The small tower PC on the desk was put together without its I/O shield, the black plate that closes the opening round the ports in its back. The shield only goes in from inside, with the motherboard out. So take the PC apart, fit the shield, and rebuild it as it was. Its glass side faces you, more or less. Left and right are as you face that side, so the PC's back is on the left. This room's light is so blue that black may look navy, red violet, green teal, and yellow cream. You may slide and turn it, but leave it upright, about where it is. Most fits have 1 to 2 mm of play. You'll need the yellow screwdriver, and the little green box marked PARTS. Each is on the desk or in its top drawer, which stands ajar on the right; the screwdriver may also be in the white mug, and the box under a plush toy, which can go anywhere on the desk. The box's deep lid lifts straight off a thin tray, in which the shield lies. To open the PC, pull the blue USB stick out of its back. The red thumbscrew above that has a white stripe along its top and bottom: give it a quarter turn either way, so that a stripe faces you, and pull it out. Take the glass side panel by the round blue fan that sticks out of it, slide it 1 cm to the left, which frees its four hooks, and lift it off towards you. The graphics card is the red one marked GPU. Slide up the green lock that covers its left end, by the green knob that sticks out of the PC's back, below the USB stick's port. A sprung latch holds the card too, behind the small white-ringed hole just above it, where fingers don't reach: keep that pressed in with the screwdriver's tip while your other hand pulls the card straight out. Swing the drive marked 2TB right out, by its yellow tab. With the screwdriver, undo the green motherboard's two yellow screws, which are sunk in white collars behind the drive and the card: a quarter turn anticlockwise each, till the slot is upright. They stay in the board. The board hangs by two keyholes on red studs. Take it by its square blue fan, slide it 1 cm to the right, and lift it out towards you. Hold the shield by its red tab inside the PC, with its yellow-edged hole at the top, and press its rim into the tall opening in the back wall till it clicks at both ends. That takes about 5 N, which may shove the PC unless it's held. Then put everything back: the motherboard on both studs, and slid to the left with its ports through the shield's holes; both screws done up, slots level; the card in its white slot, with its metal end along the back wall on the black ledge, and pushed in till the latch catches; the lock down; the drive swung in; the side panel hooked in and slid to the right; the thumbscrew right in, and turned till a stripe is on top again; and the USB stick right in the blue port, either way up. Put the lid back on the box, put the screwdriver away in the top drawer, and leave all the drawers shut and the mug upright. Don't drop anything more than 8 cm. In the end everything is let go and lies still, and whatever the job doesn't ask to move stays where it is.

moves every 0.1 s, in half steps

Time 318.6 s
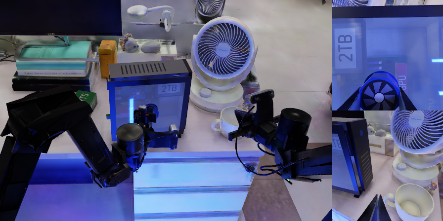C539 R554630412456518588589500545000 L497641421524502597498600499044

hold
hold
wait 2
L500498502500500498490
L498498504
L497498508502500496490
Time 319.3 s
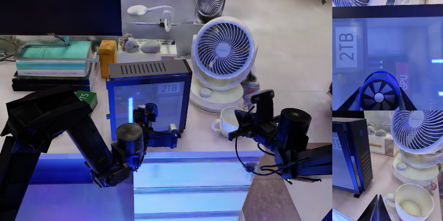C539 R554630412456518588589500545000 L496641421523501597499600499044

L499496508
L501496508
L501500510
L499502512
L499502514
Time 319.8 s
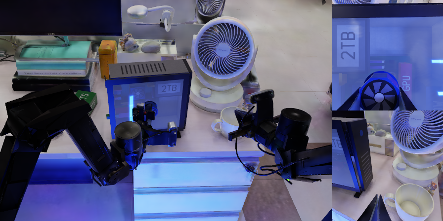C539 R554630412456518588589500545000 L496640422524500597500600500044

L500500500
L500500500
hold
hold
hold
hold
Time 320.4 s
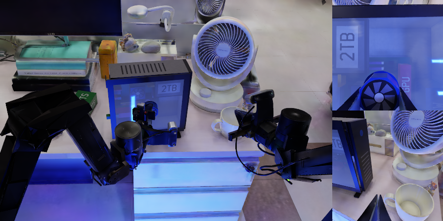C539 R554630412456518588589500545000 L496640422525500597500600500044

L498502504
L501502508
L503504510
L501504510
L499504508
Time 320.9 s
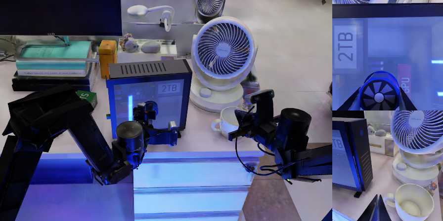C539 R554630412456518588589500545000 L496641423523500597500600500044

L499504506
L504504504500502502490
L505504506
L505504508
L505504510
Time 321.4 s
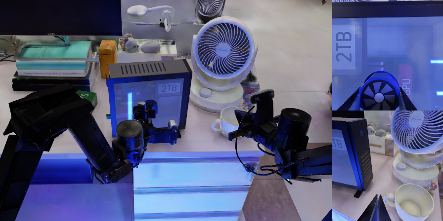C539 R554630412456518588589500545000 L496641424523500597500600500044

L505504512
L503502510
L499500506
L499498506
L497496506
L497496506
L498496504
L497496506
L497498506
L497498506
L497500508
L497500506
L496500504
L496500504
L496498504
L496498502
L494500503
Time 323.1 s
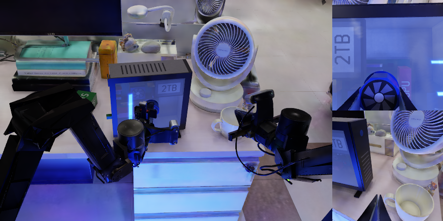C539 R554630412456518588589500545000 L497641425524500597499600500044

L500500500
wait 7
L504500500
L506500499
L510500499500502500490
L514500499
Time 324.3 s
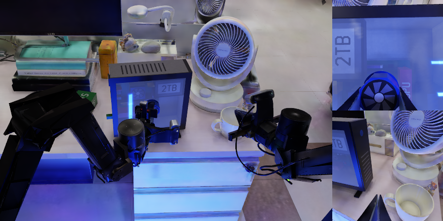C539 R554630412456518588589500545000 L498641425524501597499600500044

L512502497
L506502497
L504502498
L506502497
L506502497
L504502498
L504502498
L504502498
hold
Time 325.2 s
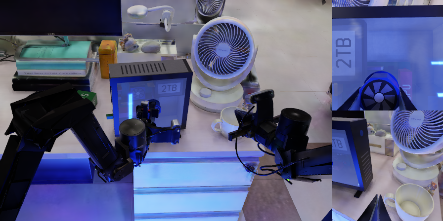C539 R554630412456518588589500545000 L498641425524500597499600500044

hold
hold
L500502500500502500516
L500502500500502500516
L502500498500502500514
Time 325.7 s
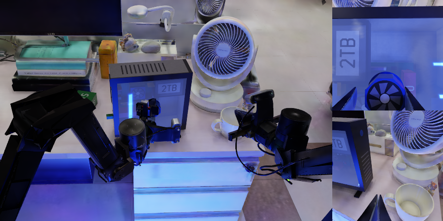C539 R554630412456518588589500545000 L499639425524498597501600501058

L502510498
L500510498
L500510498
L500510498
L489508471496500500500
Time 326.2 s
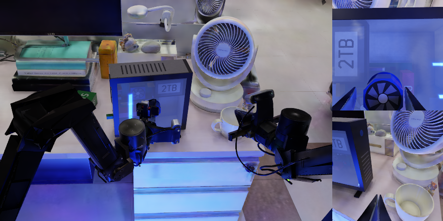C539 R554630412456518588589500545000 L498641424525500597499600500059

L481508444494500499500
L485498447
L463498469491500485500
L438508484480500478500
L445510493482500480500
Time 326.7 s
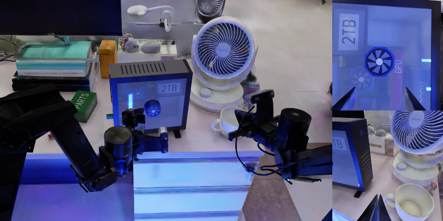C539 R554630412456518588589500545000 L489642415526507596506599491059

L449516495478504478500
L441522493474506474500
L451516496480502480500
L453520496478504480500
L445522497474506476500
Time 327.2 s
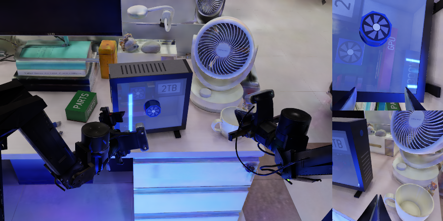C539 R554630412456518588589500545000 L477645414531518593522594474059

L454516500480502480500
L456520498478504480500
L445524497472506477500
L456518500478502482500
L460522498478504480496
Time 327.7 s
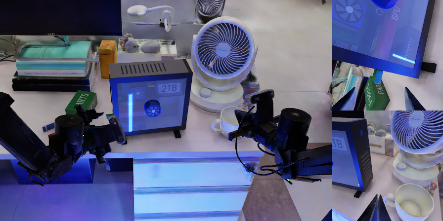C539 R554630412456518588589500545000 L464649415536529589535584459058

L448526499474508474500
L456518500478504482500
L462520498476506480484
L450524501472506477484
L458518502480502482492
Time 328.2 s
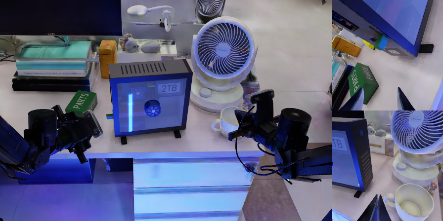C539 R554630412456518588589500545000 L451653416542538582547568444040

L464518501478506480494
L452520504474508474495
L434528506467506471500
L438532502465508469500
L440532504463508469500
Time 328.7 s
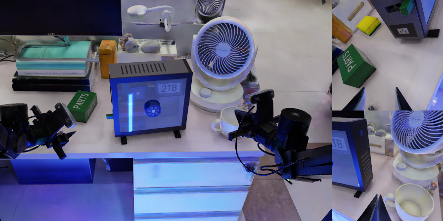C539 R554630412456518588589500545000 L437657418553544573557545431036

L440532504465508469500
L470522497476508480500
L473520494478508480500
L472516499480508480500
L462520502478504480500
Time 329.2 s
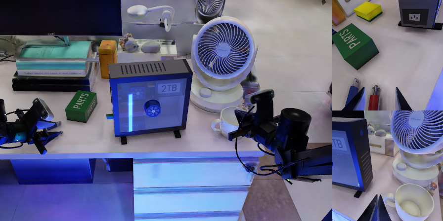C539 R554630412456518588589500545000 L426661420562547563562521424036

L484514496485506487500
L489510495489506489500
L488508497489506487500
L484510497489504487500
L489508495489504489500
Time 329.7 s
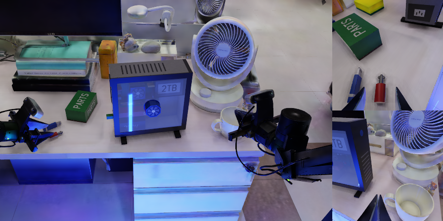C539 R554630412456518588589500545000 L421663421567547558562509422036

L493506495491504491500
L494506497493504491500
L494508497491504491500
L494506497491504491500
L498504496495504492500
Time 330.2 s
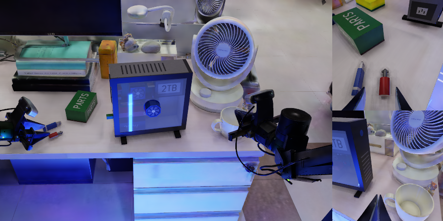C539 R554630412456518588589500545000 L418664421569547555561503421036

L503502494497504494500
L505500493497502494500
L506498495
L506500495
L506500495
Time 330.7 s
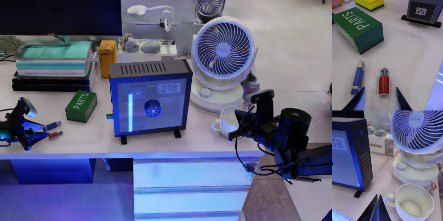C539 R554630412456518588589500545000 L418664421570547554561502421036

L506500495
L504500498
hold
hold
L509516505500502500500
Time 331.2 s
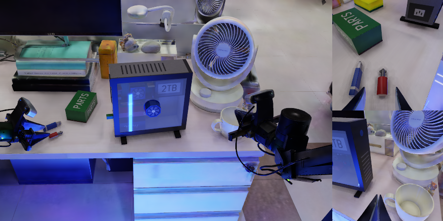C539 R554630412456518588589500545000 L418665421571546554560500420036

L517532512
L520540518502502500500
L518540520
L507524513502500502486
L501508508502500504486
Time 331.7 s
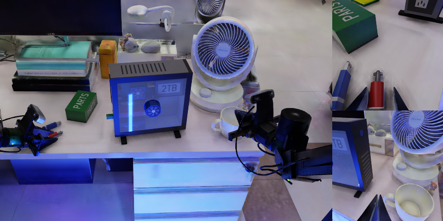C539 R554630412456518588589500545000 L423672423573545552558499419026

L496502504502498504492
L494502505
L494502505
L496502504
L496502504500498502478
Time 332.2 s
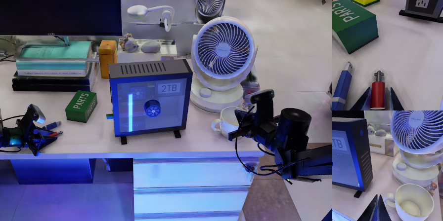C539 R554630412456518588589500545000 L422672423572545553559500419019

L496502502500498502478
L498502500500500502485
L498502500500500502485
L498502500498500502485
L508460499498504500490
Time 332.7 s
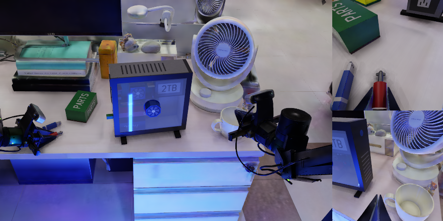C539 R554630412456518588589500545000 L422672424572546553559500419015

L518416496498506500490
L542388496502518500490
L562390492502526498490
L573400485498530496490
L573396483498530496490
